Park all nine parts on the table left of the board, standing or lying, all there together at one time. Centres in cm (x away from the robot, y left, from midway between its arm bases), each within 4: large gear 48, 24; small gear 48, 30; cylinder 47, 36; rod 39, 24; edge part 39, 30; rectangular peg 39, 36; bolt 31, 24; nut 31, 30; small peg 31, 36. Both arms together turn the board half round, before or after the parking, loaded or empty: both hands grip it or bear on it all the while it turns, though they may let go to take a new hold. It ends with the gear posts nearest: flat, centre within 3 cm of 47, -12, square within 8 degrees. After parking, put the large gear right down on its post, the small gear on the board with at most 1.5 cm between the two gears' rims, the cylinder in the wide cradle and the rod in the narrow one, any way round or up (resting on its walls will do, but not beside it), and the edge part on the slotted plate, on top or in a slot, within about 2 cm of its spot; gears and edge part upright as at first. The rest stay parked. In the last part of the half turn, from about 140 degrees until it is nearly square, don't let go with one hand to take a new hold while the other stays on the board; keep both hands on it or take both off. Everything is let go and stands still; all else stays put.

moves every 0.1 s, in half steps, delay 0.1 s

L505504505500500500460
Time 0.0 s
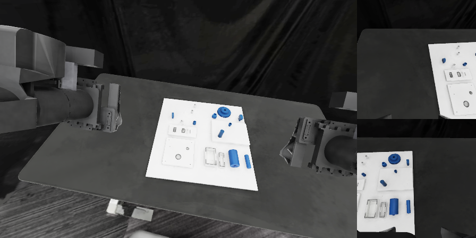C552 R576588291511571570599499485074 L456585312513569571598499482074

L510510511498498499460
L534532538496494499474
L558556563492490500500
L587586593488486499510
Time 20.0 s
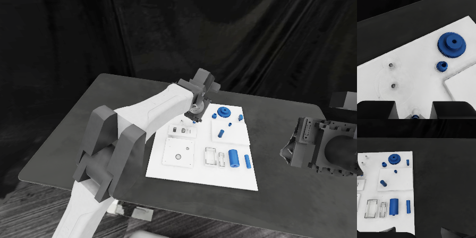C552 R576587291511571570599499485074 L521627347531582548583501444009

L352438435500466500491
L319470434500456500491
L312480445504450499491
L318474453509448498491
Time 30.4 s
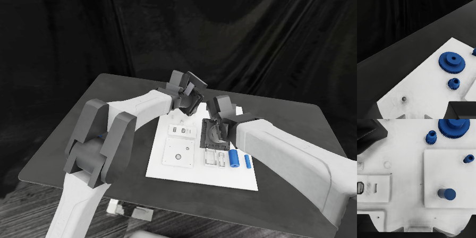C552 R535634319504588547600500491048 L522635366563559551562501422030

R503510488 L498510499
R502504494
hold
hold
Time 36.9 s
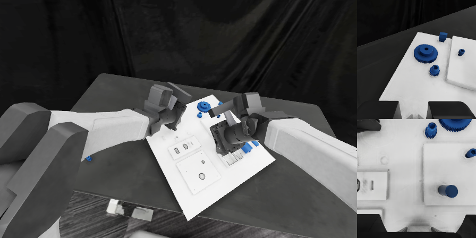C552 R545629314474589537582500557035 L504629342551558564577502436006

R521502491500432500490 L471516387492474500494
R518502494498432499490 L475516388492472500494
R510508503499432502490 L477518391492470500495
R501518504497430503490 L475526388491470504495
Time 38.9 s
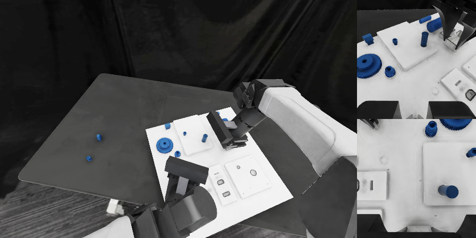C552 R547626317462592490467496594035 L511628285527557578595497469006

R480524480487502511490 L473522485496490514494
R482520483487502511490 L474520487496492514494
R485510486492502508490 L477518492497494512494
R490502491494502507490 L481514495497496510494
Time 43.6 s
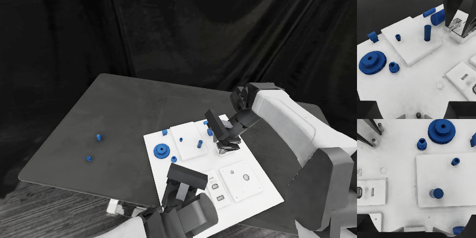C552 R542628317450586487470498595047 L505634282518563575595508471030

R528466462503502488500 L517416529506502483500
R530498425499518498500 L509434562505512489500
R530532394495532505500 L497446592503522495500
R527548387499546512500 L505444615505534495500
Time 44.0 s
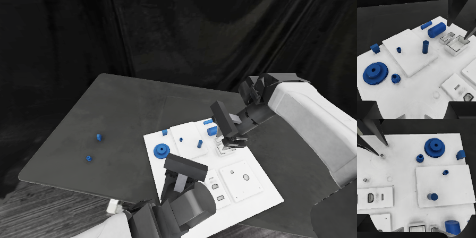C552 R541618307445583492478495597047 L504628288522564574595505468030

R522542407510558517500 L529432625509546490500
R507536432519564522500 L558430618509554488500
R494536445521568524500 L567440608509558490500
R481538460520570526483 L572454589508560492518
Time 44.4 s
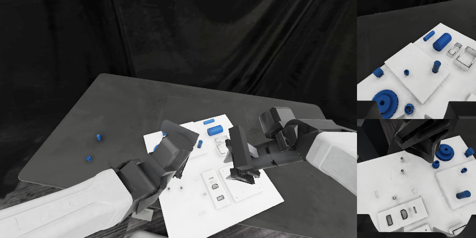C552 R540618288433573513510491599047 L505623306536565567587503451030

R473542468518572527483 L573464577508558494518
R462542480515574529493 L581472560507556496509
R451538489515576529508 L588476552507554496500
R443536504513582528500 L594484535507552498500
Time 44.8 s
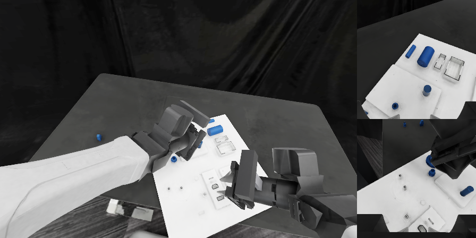C552 R530620278428558538540491591029 L516621317554563555570502429048

R446536519513590528500 L595492523504550499500
R443536537513598530500 L602504504501548502500
R446534550515606531500 L612512490499548504500
R457530561515604529500 L614514474499546504500
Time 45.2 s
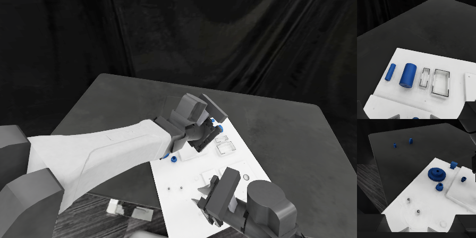C552 R510622275431545557563497577030 L531623321566563541551503414048

R473532563514602526500 L608514466499540502500
R512528557512586518500 L573508473499526502500
R536520551512572509500 L543500486499514502500
R551508544514554502500 L519494497
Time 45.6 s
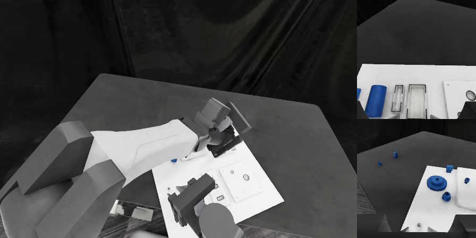C552 R499624280447535577583507555030 L545626316572564527534502406048

R551512534512542495500 L511490505
R550526521507532489500 L509490506
R550536513502528486500 L509490506
R549540509502524484500 L509490506
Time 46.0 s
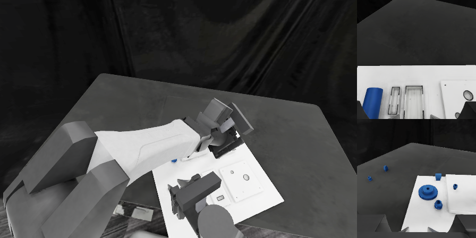C552 R500622283451531581587508549030 L545626316572564527533502406048

R547542508501524482500 L509490506
R546540506500522484500 L507492504
R543532503500518485500 L504496501
R539522502501516488500
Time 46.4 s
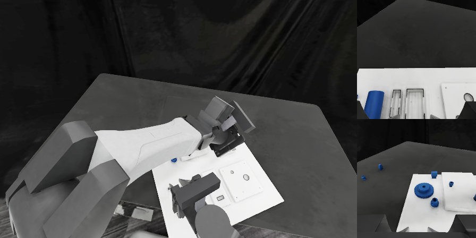C552 R502625284455532583589506545030 L546625316573563527533503406048

R529514501503512490500
R518506503502508494500
R510502503 L497502503
L497500503
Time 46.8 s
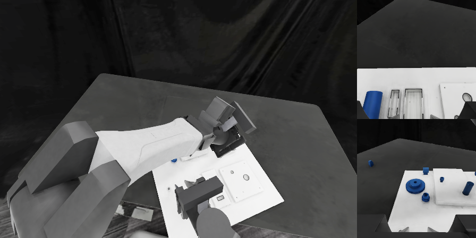C552 R506626284461533586591502541030 L546625316572564527533503406048

L499500504
hold
hold
hold
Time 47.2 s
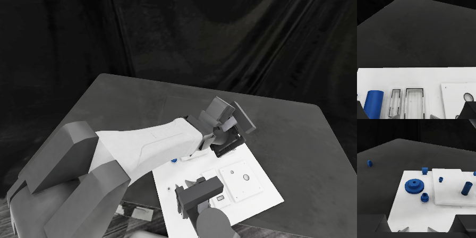C552 R506626284461533586591502541030 L546625316572564527533503406048

R498508499 L499506502
R498514499497498497500 L500512500498500501500
R498532499493498494500 L499530502497500503500
R498544501492498492500 L499544502495500505500
R498546501493498494500 L501546504495500505500
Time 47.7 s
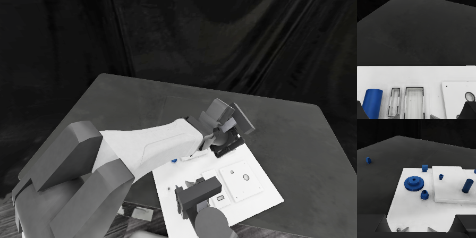C552 R506631284462537585591500541030 L546629316570566526533502406048

R493536504497498497500 L503538505
R490516508 L504520507
R490506508 L504508509
R490500506 L506498510503498495500
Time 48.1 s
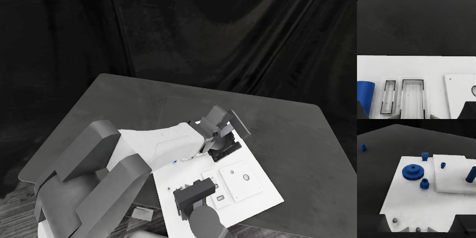C552 R506636284463540584591498541030 L545635315568569524533500406048

R493500504 L506496510503498495500
R495500503 L506498510
R496500501 L506498510505500495500
R496500501 L506498510505500495500
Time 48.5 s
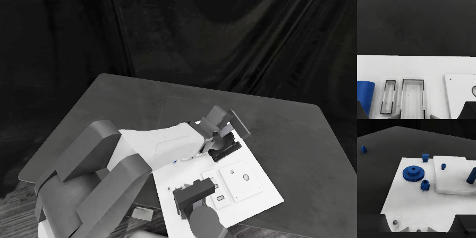C552 R506636284463539584591499541030 L545635316568569524534500406048

R496502501 L506496510505500495500
R496500501 L504498507
R496500501 L501500504
L498504501
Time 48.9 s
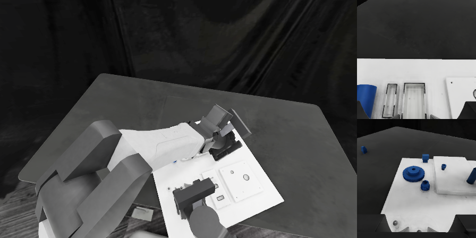C552 R506636284463539584591499541030 L547634317570567526534501406048

L496506499
L494508498
L493508496
L495508497
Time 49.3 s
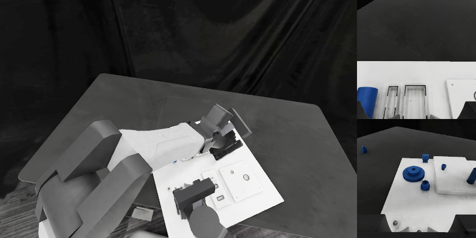C552 R506636284463539584591499541030 L547634317570566526534501406048

L495506497
L497504497
hold
hold
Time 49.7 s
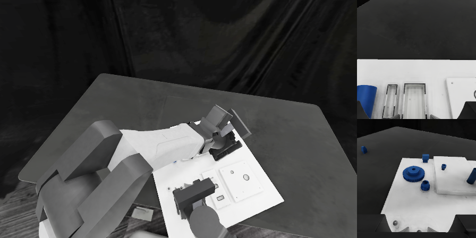C552 R506636284463539584591499541030 L546635317570567526534501406048

hold
hold
hold
R498500499498498499470 L500498500500500500460
R500500500498498499470 L500498500500500500460
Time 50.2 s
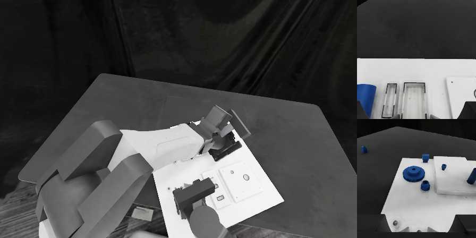C552 R506636284463539584591499541016 L546635317569567526534502406037

R498502499498500499484 L501498498498500499464
R498502499498500499495 L501498498498500499465
R500502500498500499495 L501498498498500499465
R500502500498500499495
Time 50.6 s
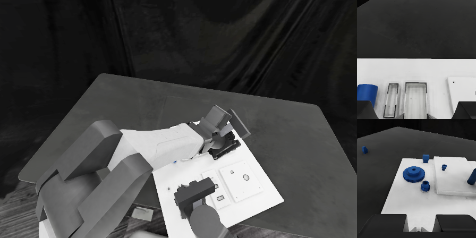C552 R506636284462539584591499541006 L546635317569567526534502406036

R500496500 L501494498
R500492500 L501488498
R500476500 L501474498
R500460500 L501458498
R501456498 L501452498
R500452500 L501448498
R497452505509502504495 L502448501
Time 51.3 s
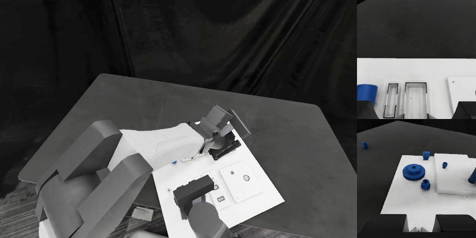C552 R507636283462545581590499543006 L546635316568568526535501406035

R493452511511502505495 L504448501
R493452513513502507495 L504448501
R495452513513502507495 L504448501
R495452513514502508495 L504448501
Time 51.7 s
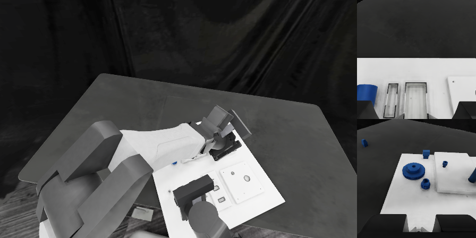C552 R507636282462546581590499543006 L546635316568569525535501406035

R495452513514504508495 L505450503
R496454515514504508495 L505452503503502495490
R497458518515506506495 L507454506504502493490
R499464518513506505495 L509458506506502491490
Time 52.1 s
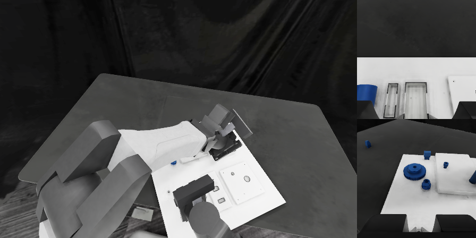C552 R506635281460545580589500545006 L545634315566571524535499406035

R499468518513506505495 L510460509506502491490
R503472521511508505494 L513462512507502489490
R505474522511508505494 L515464512507502489490
R505476522512508503494 L515464512509502490490
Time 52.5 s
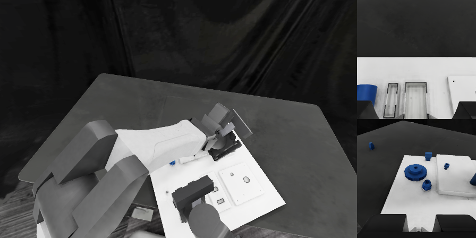C552 R505634281459545580589500546006 L544634314566572523534498406035

R505478522512508503494 L515466514509502490490
R505480520509508504494 L513470512508500492490
R506482518507508504494 L513476512506500491490
R505488514505506503494 L512484509506500493490
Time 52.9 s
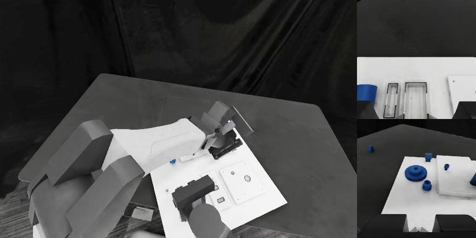C552 R505632282460542582590499544006 L545631315567570524533500406035

R503492511503506503495 L511492505503500495490
R502492509 L509496504
R500494506 L509496504
R500494506 L507498504
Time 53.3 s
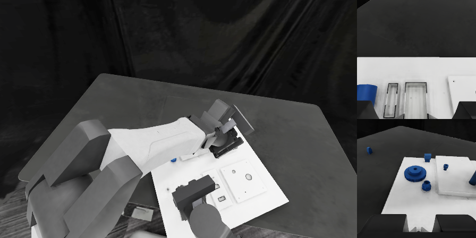C552 R506632283461541583590498543006 L545630316568569524533500406035

R498494506 L506498502
R497496503 L504500501
R497496503
R495496503
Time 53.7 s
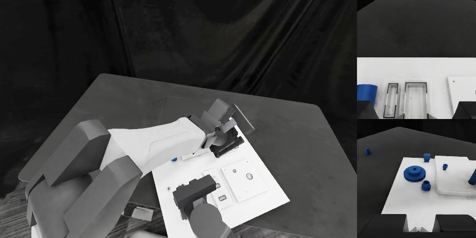C552 R506631283462541583591497542006 L546629316569568525533500406035

R496496501
R496498501
R496498501 L500504500
R494498500 L500504500
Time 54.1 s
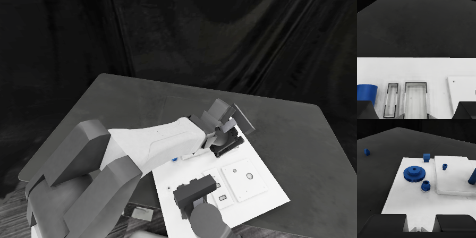C552 R506631283463540583591498542006 L546629316569568525533501406035

R494498500 L500504500
R496498501 L498504501
R496498501 L498504501
R498498499 L499504502
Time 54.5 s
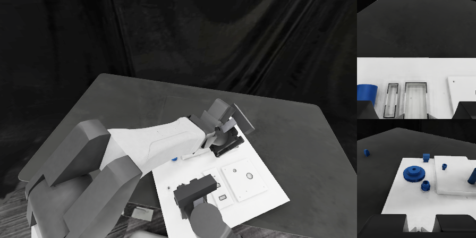C552 R506631284463540584591498541006 L546629317569568525533501406035

R500498500500496500494 L499504504500496500490
R513500499500490500494 L500504515500488500490
R523500498500484500494 L502504525500478500490
R543500495501474498494 L502506542498464501490
R561502489503468497494 L499510551493450502490
R576508485502460494494 L498522555489442503490
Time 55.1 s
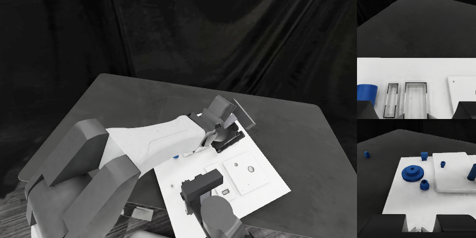C552 R511629287457538582589502546007 L547624323568564536544505410035

R582520480501456490493 L495544552484438504490
R581532474497450487493 L487568542480436507490
R576538468493446486493 L479584534474434512490
R572540469493442486493 L475590525474436514490
